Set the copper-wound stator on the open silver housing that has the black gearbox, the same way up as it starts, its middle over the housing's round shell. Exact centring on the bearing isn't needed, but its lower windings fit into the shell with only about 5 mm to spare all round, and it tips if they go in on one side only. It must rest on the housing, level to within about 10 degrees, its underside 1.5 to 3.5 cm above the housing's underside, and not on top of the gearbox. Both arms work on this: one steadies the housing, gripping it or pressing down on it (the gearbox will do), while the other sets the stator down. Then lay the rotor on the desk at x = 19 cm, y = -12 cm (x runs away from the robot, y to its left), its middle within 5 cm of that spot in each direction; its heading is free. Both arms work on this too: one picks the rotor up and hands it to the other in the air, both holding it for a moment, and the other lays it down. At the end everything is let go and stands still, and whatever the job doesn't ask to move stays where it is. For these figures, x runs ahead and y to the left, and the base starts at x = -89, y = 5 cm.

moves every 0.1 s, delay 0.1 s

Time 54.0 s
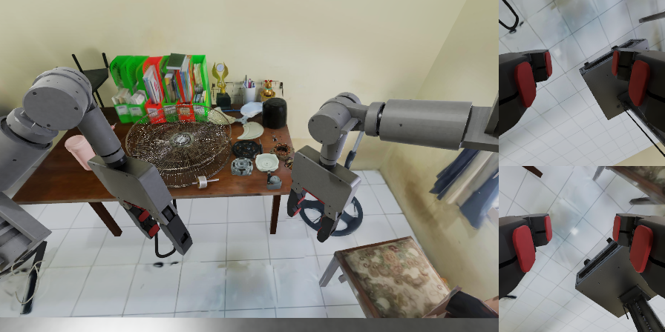C544 R549675362500600502566501425106e591541311 L448658336517598492586481452106e383584310 E500545

L634547465496486490500e571540482
L624531463497488490500e565530478
L607516464497490491500e556521478
L582506471498493492500e542513481
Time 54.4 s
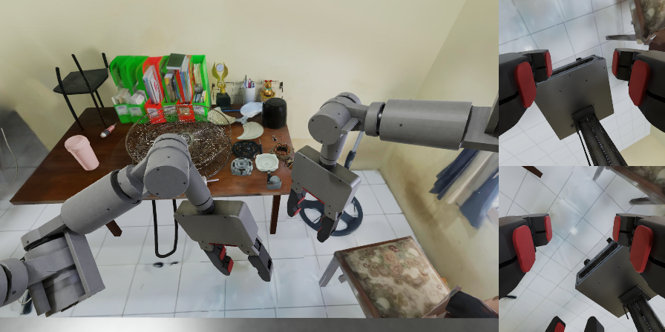C544 R549675362500600502566501425106e591541311 L503676321532594490590466471106e411600303 E500545

L548501482499496495500e523507488
L518500493e509503495
L503500499
hold
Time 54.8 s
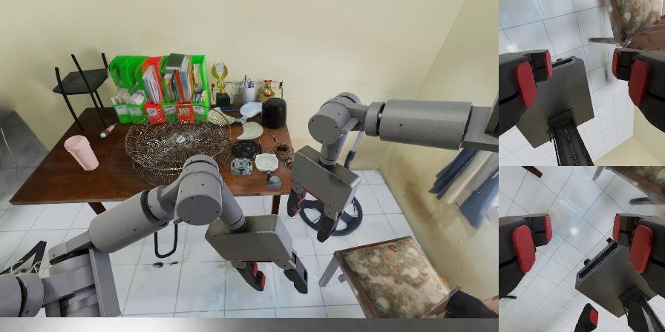C544 R549675362500600502566501425106e591541311 L522677314539592490589460477106e422603299 E500545

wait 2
B505498501
B509497503
B514495504
B517494505
B518493504
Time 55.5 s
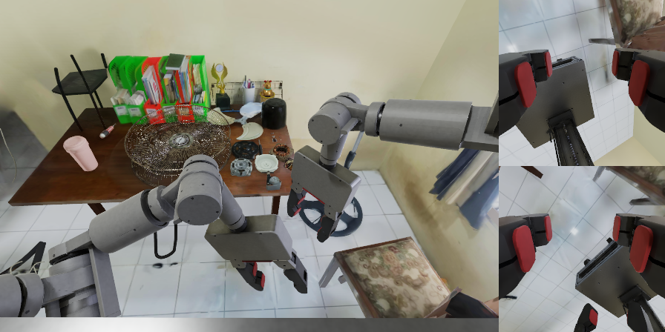C544 R549675363500600502566501425106e591541312 L521677314539592490589460477106e422603299 E500545

B519493505
B519492506
B519492506
B519492506
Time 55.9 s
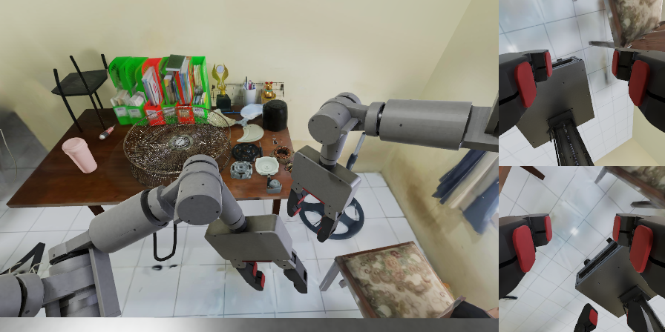C544 R549677363500600502566501425106e591543312 L521678314539592491589460477106e422605298 E500545

B518493506
B518493506
B518493506
B518493506
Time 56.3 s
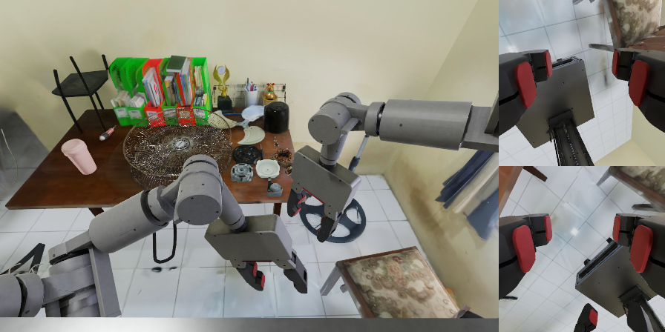C544 R554676363500600502566501425106e596542312 L526677314539592491589460477106e427604298 E500545

B519493506
B519493506
B519492506
B519492506
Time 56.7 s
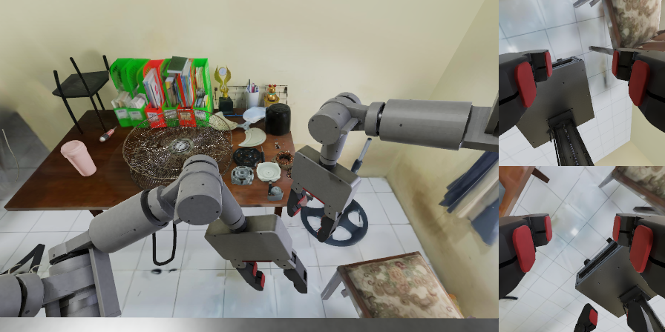C544 R549675363500600502566501425106e591541312 L521677314539592490589460477106e421603299 E500545

B518492506
B518493506
B518493506
B518493505
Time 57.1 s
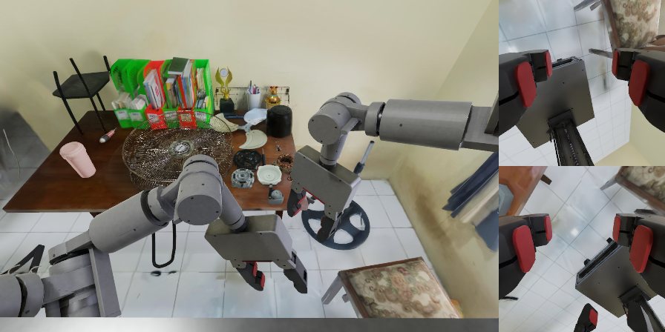C544 R550676363500600502566501425106e592542311 L522677314539592490589460477106e422604299 E500545

B519493506
B519492506
B519492506
B519492506
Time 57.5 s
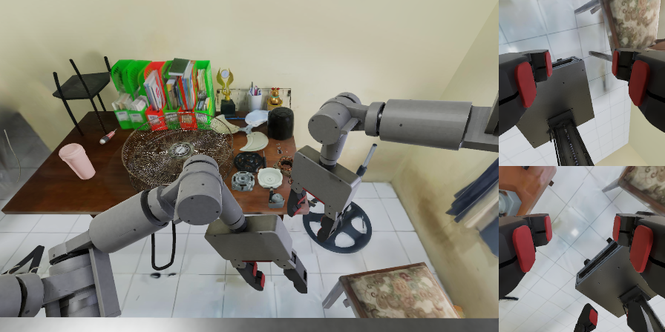C544 R548676364500600502566501425106e590541312 L520677315539592490589460477106e421603299 E500545

B518493506
B518493505
B518493506
B518493506
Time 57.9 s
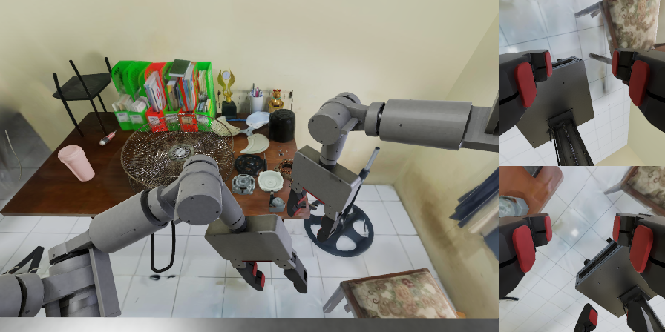C544 R546679365500600502566501425106e588544314 L518680317539592490589460477106e419607301 E500545

B519493506
B519493506
B519492506
B519492506
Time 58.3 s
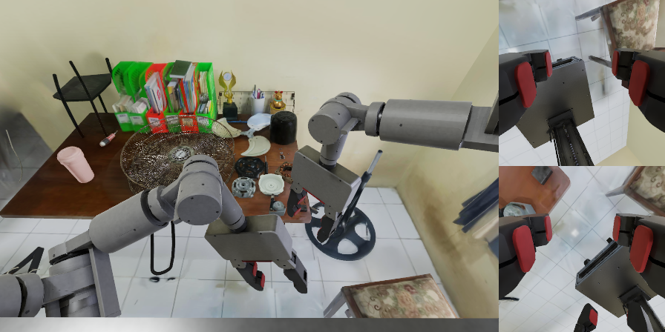C544 R548677362500600502566501425106e591542310 L521678313539592491589460477106e421604297 E500545

B518492506
B518493506
B518493506
B518493506
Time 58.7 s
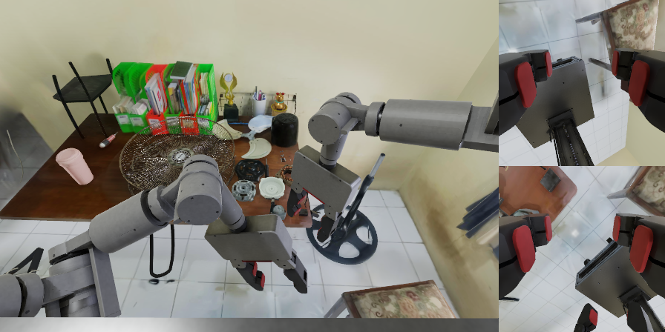C545 R548678356500600502567501426106e591544305 L521679307539592491589460478106e422606290 E500545

B519493506
B519492506
B519492506
B519492506
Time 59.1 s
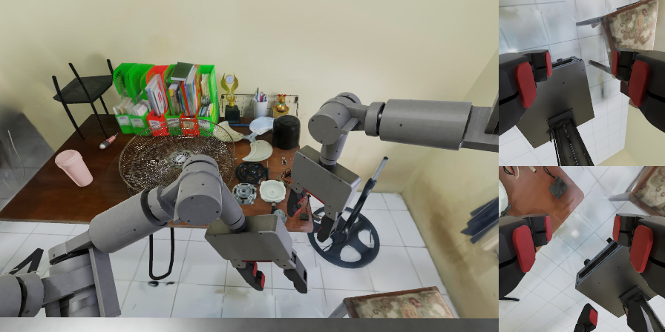C544 R550679362500600502567501425106e593544311 L523680313539592491589460477106e423606297 E500545

B518493505
B518493506
B518493506
B518493506
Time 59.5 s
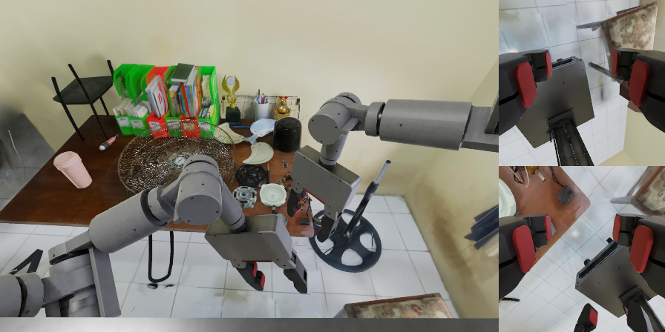C545 R549679361500600502566501425106e591544309 L521680312539592490589460477106e422606297 E500545

B518493506
B519492506
B519492506
B519492506
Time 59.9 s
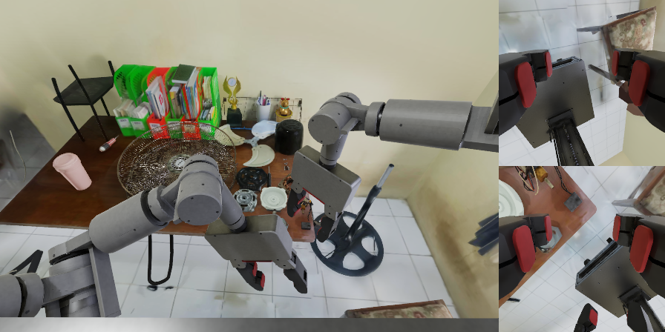C544 R547674365500600502566501425106e589539314 L519675317539592490589460477106e420601301 E500545

B519493505
B518493505
B518493506
B518493506
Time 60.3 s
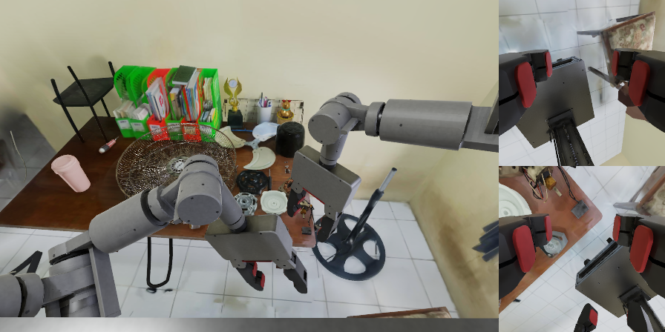C544 R549676362500600502566501425106e591541310 L521677313539592490589460477106e421603298 E500545

B518492506
B518492506
B518492506
B519493506
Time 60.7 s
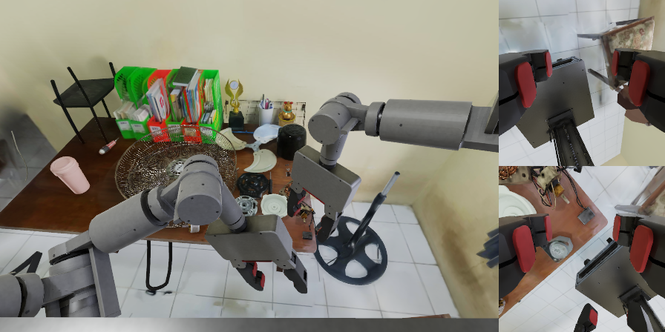C544 R546675363500600502566501425106e588541312 L518677314539592491589460477106e418603298 E500545

B519493506
B519493506
B519493506
B518492506
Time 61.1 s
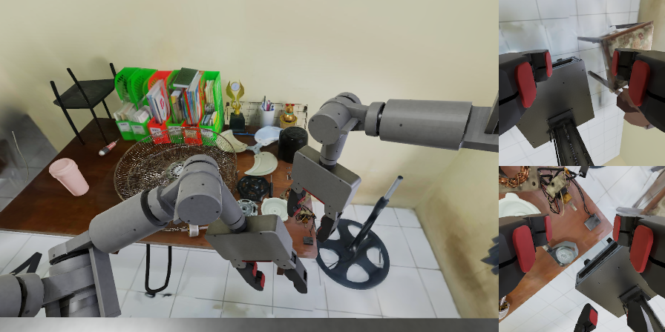C544 R550677362500600502566501425106e592543310 L522678313539592490588460476106e423605298 E500545

B518492506
B518492506
B518493505
B518493506
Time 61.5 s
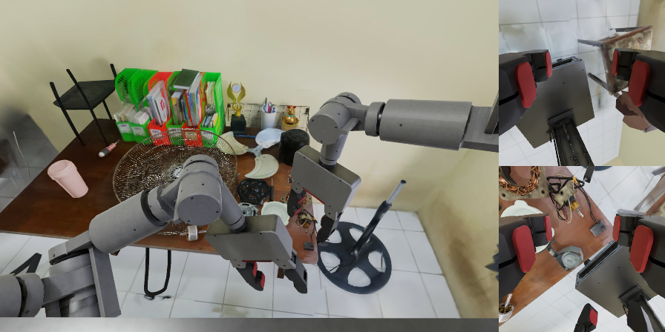C544 R548674360500600502566501425106e590540309 L520675311539592490589460477106e420602296 E500545

B518493506
B518493506
B519493506
B519492506
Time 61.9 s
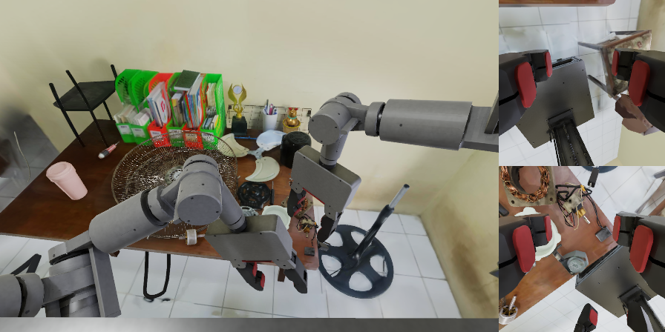C544 R550677361500600502566501425106e592543310 L522679313539592490589460477106e422605297 E500545

B519492506
B518492506
B518493505
B518493506
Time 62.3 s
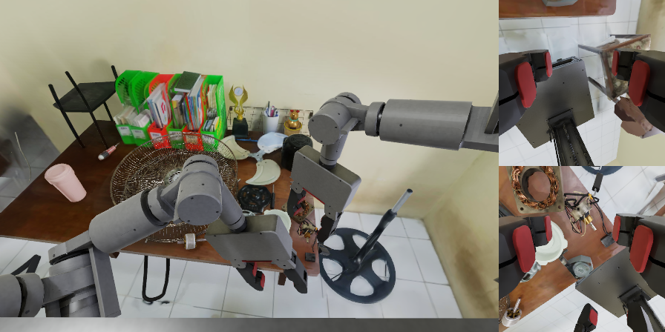C545 R547675358500600502566501425106e589540306 L519676309539592491589460477106e419603293 E500545

B518493506
B518493506
B519492506
B519492506
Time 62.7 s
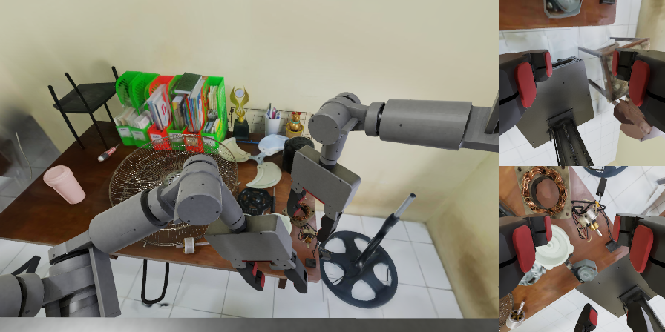C544 R549678361500600502566501425106e591543310 L521679313539592490589460477106e421606297 E500545

B519492506
B518493506
B518493506
B518493506
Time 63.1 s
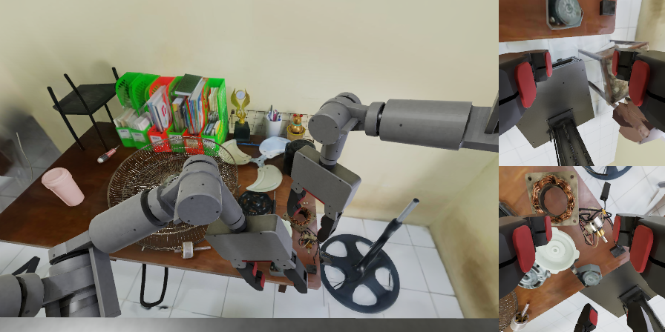C545 R549678363500600502567501425106e591544312 L521680314539592491589460478106e422606298 E500545

B518493506
B518492506
B518492506
B518492506
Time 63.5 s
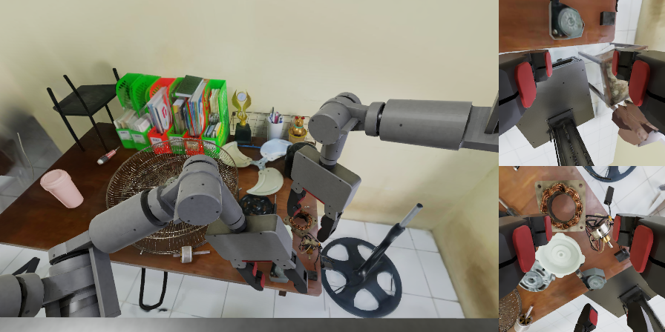C543 R550675365500600502566501425106e592541313 L522677316539592491589460477106e423603300 E500545

B519493505
B519493505
B519493506
B518493506
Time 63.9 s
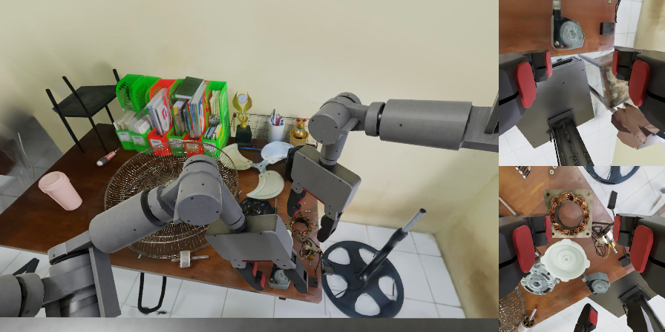C544 R548681366500600502567501426106e591547315 L521683317539592491589460478106e422609300 E500545

B518492506
B513494504
B509496503
B505497502
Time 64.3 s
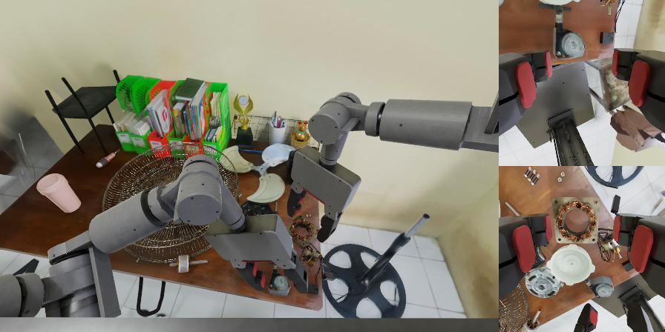C543 R554674366500600502566501425106e596540315 L526676317539592491589460477106e427602301 E500545

hold
hold
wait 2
R498502500499499501500e501505501
R495506501e502516503
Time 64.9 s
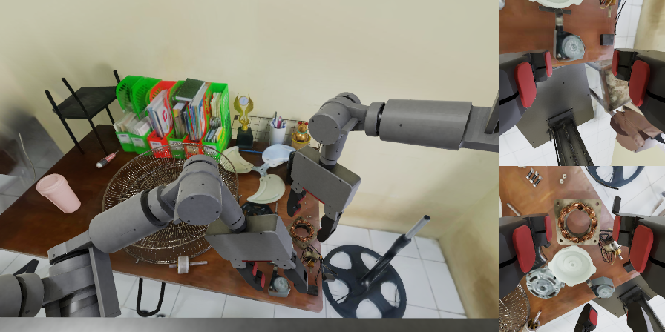C544 R549678361500600501566501425106e592544310 L522679313539592490589460477106e422605297 E500545

R495509504500499500500e503526504
R500511507e504530503
R504510507500501500500e504528502
R506507505e503519501
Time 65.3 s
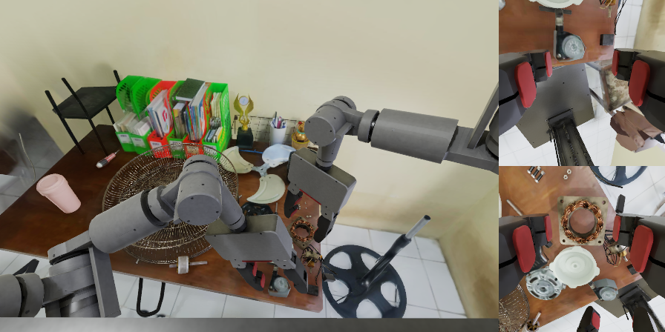C544 R548681363499600501567501426106e592553311 L522679313539592490589460477106e422605297 E500545

R504503502e501507500
hold
hold
hold
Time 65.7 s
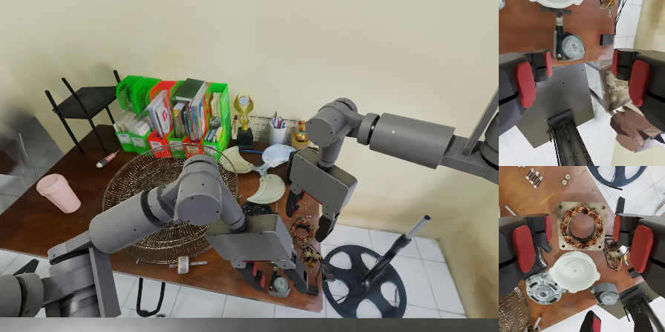C544 R549682364500600501567501425106e593557312 L522679313539592490589460477106e422605297 E500545

hold
R500504500500501499500 L503505502500500500460
R501508501 L506509504500501500460
R500506501 L504506502500501500460
R500507500 L504505502500500499460
R500509500 L505507503500500499496
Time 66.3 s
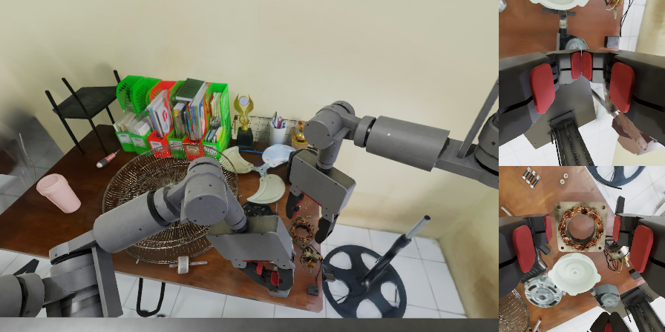C544 R549685364500600500566500425106e592559312 L522682314538592490589461477014e423605297 E500545

R500508500 L505506503501500500487
R500507500 L504507502
R499507500 L503507502
R500507500 L503506502
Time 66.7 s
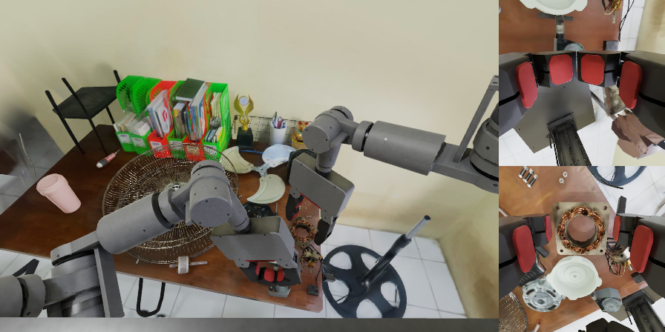C544 R550688364500600500566500424106e591561311 L524685316539592491589460477001e424605297 E500545

R500506500 L503505502
R500505500 L501505501
R500505500 L500505500
R500505500 L501505500
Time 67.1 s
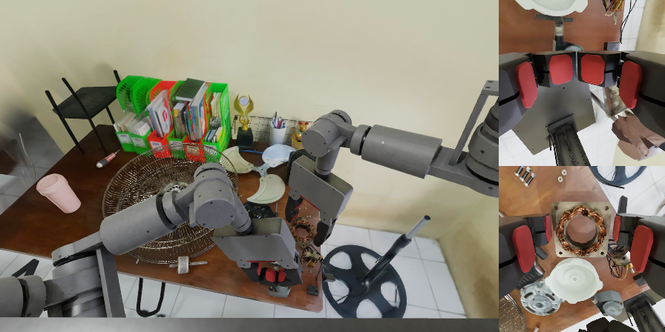C544 R549690364500600500566500424106e591562311 L525687316539592491589460477001e424605296 E500545

R500504500 L500505500
R499504500 L500504500
R499504500e502507500 L500504500
R500502499e504507500 L500502500
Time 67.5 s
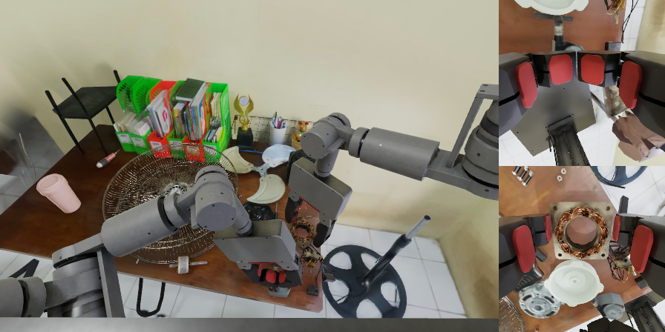C544 R549692365500600501566500425106e590564311 L525688316539592491589460477001e424606296 E500545

R501501499500500500460 L500502500
R501501500500500500460 L500503500
R501500500500500500460 L500503500
R500500500500501500460 L500502500
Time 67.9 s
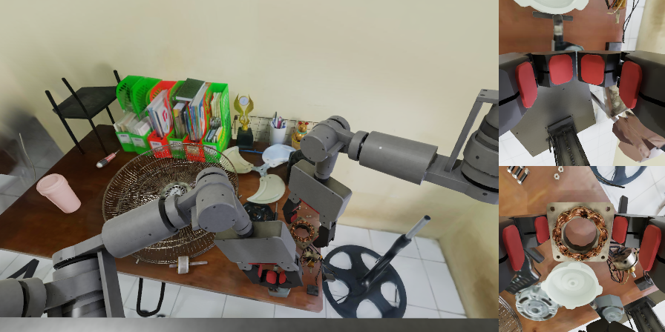C544 R550693364500600500566500425084e591566311 L525689316539592491589460477001e424606295 E500545

R500500501500500500460 L500502500
R500500501500500500460 L500503500
R500500500 L500503500
L500502500
